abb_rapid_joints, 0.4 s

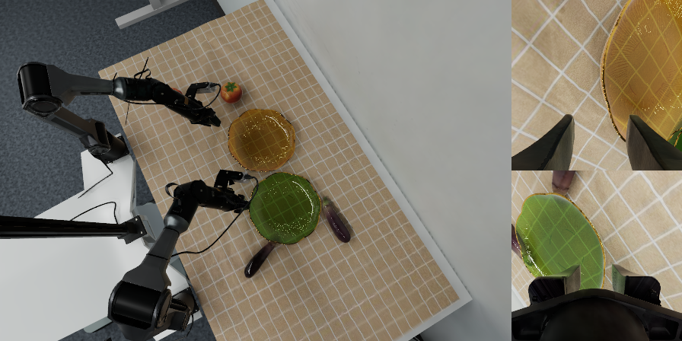R joints 49 103 -67 -36 58 18, 313 -110 104, 43 -27 -86, -65 57 -50, 37. L joints -8 90 -48 -43 24 -19, 356 182 104, 47 -34 -82, 56 -60 57, 37. Camera 312 -214 942, 11 21 -97, 88 -47 0
T_ROB_R: MoveAbsJ [48.7,102.6,-66.7,-36.3,57.5,18.5], vmax, fine, tool0;
T_ROB_R: g_MoveTo 36.6;
T_ROB_L: MoveAbsJ [-7.5,90.3,-48.2,-42.5,24.3,-19.2], vmax, fine, tool0;
T_ROB_L: g_MoveTo 36.9;

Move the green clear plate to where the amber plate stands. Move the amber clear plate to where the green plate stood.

T_ROB_R: MoveAbsJ [51.5,107.7,-70.3,-39.4,60.5,20.3], vmax, fine, tool0;
T_ROB_R: g_MoveTo 35.8;
T_ROB_L: MoveAbsJ [-7.9,94.6,-51.1,-45.4,25.2,-20.4], vmax, fine, tool0;
T_ROB_L: g_MoveTo 36.1;
